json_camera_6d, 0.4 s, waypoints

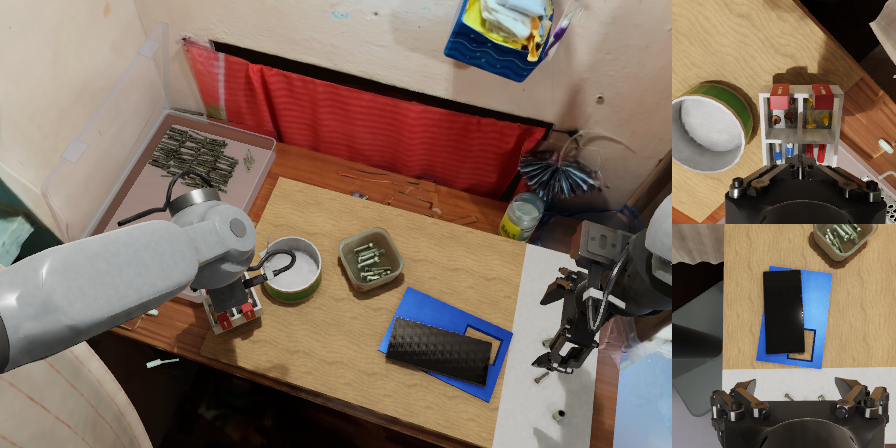R 271 145 740, -16 45 88, 30 -82 48, 89. L -182 85 883, -13 25 96, -91 36 -21, 4. Camera 896, 0 -51 -86
{"right": {"position": [0.271, 0.145, 0.740], "rotation": [-0.940, -0.341, 0.001, 0.300, -0.824, 0.480], "gripper": 0.089}, "left": {"position": [-0.182, 0.085, 0.883], "rotation": [0.403, 0.898, -0.177, -0.907, 0.365, -0.212], "gripper": 0.004}}

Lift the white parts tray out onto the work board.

{"right": {"position": [0.272, 0.145, 0.740], "rotation": [-0.940, -0.341, 0.001, 0.299, -0.824, 0.482], "gripper": 0.089}, "left": {"position": [-0.139, 0.152, 0.845], "rotation": [0.685, 0.724, -0.081, -0.698, 0.620, -0.358], "gripper": 0.000}}
